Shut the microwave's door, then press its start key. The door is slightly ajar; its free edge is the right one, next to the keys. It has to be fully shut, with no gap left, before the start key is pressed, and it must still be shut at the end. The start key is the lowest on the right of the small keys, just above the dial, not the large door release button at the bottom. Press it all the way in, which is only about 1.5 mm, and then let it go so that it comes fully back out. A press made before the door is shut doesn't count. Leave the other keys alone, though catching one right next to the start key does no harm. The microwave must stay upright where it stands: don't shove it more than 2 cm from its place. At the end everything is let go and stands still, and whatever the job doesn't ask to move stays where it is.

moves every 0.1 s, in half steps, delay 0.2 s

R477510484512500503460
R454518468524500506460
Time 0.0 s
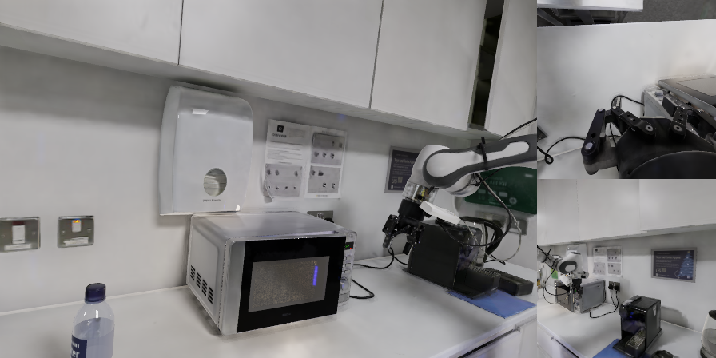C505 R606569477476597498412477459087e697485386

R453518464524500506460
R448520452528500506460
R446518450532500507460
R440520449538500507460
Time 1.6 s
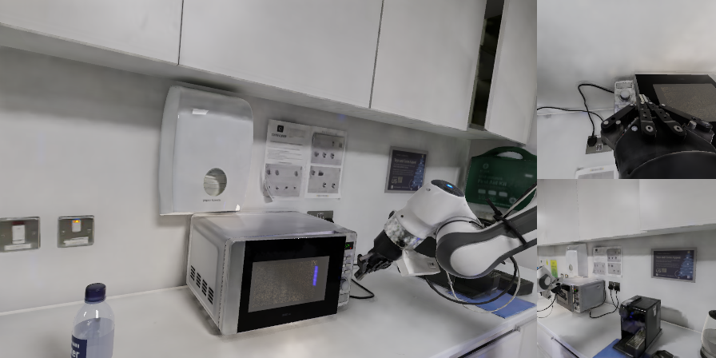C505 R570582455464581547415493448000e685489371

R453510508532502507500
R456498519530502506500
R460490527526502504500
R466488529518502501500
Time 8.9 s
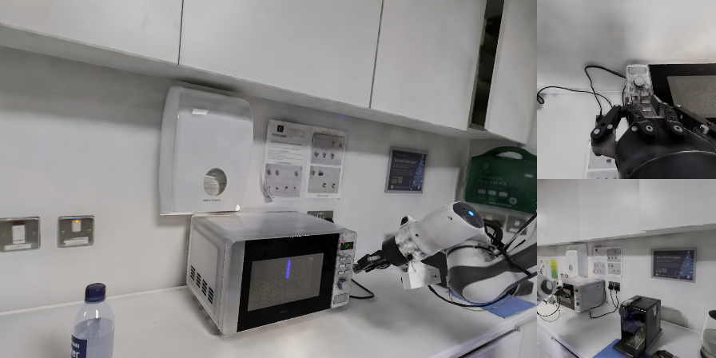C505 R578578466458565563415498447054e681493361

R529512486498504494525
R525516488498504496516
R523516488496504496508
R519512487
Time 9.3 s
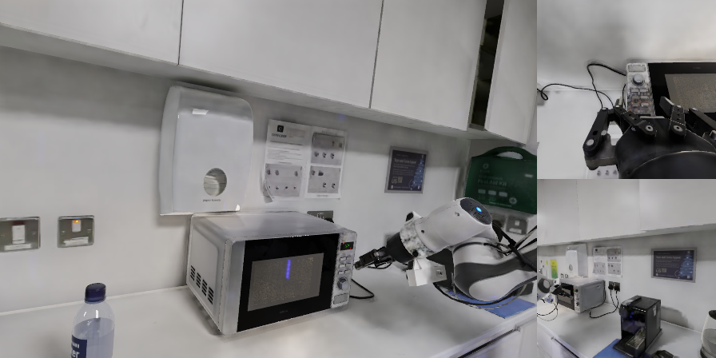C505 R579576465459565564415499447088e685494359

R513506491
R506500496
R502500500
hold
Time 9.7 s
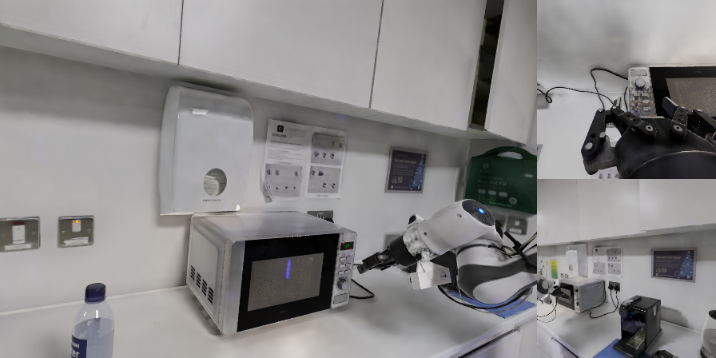C505 R582578463461566564414499448087e687495358

hold
hold
hold
hold
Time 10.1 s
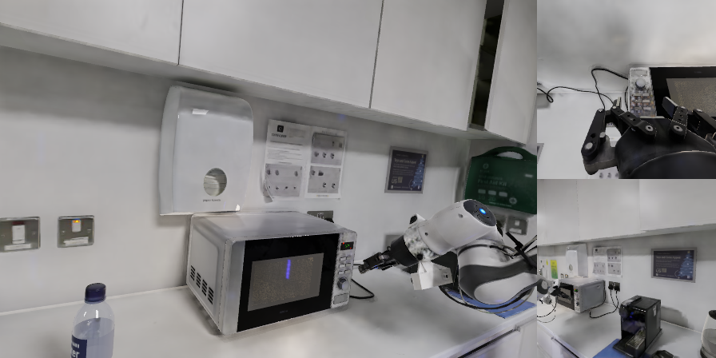C505 R582578463461566564414500448087e687495357

hold
hold
hold
hold
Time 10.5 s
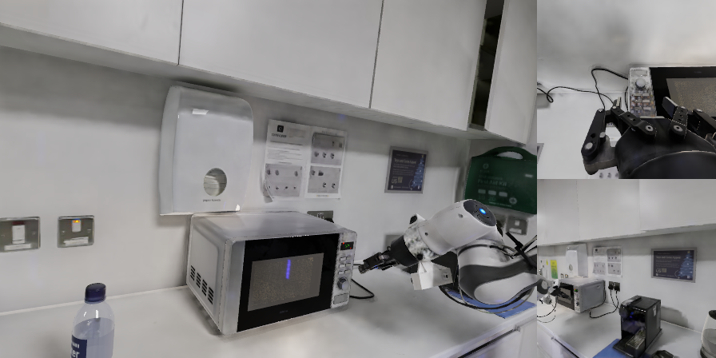C505 R582578463461566564414500448087e687495357

hold
hold
hold
hold
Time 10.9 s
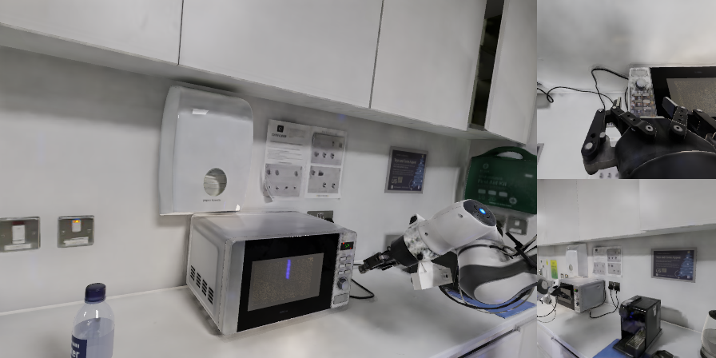C505 R582578464461566564414500449087e687495358

R496498500
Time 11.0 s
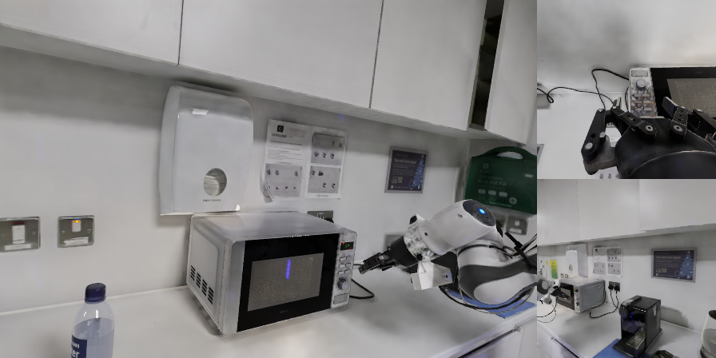C505 R582578464461566564414500449087e687495358

done
